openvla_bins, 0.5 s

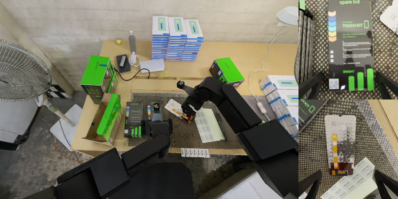R 196 26 643, -12 41 90, 61 -69 40, 92. L 32 127 653, -3 7 100, 100 -3 3, 92. Base. Camera 647, 1 -50 -87

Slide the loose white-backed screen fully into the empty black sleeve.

128 128 128 128 128 128 233 130 131 131 125 128 126 235 128 128 128
